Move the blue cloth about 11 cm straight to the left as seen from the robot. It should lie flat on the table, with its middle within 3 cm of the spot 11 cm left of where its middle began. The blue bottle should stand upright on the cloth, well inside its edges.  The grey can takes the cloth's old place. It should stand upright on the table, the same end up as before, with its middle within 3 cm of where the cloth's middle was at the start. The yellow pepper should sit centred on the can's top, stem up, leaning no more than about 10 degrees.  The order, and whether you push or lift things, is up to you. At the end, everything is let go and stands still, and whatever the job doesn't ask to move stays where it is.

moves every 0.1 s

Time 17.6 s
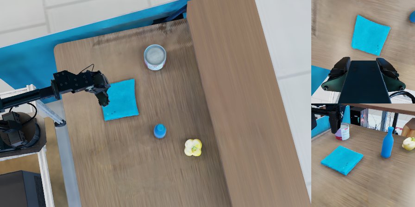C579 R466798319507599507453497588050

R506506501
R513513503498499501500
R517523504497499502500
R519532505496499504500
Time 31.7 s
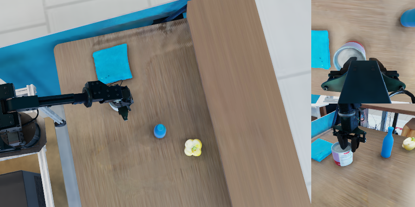C579 R479817313502600501467500594023

R499504499
R499503500
R499503500
hold
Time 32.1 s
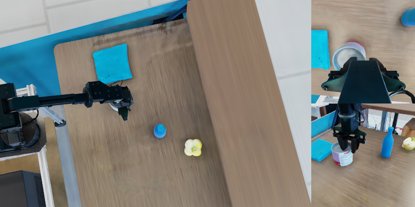C579 R479817313501600501467500594023

hold
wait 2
R500483500
R500467500
R510457495500508499515
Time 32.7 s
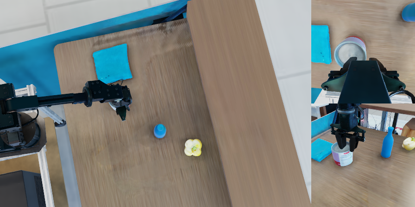C579 R477815312496600500467499594023

R522450490500515497515
R528464484500516497509
R529480482500514498500
R526490483500513501500
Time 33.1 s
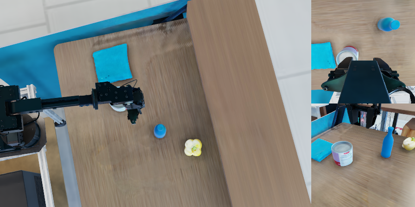C579 R488799308502600501484499599039

R518494487500509501500
R515498490500506500500
R514500491499505500500
R512502492499504501500
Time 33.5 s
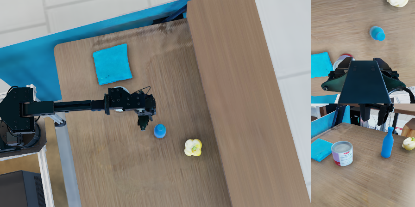C579 R496798303501600501492499600039

R510501493500503501500
R508500494500503500500
R507499494
R506500495499502500500
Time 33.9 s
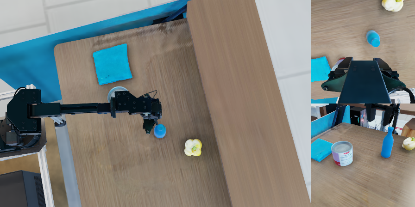C579 R499799301501600501495499600039

R506500495500503501500
R506500496
R504499496
R502499498
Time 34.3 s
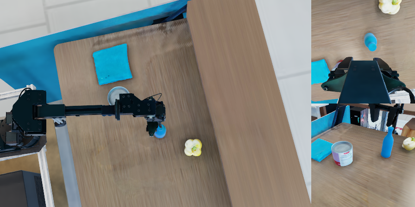C579 R501799300501600501497499600039

R500498500
R500498500
R500497500
R500498499
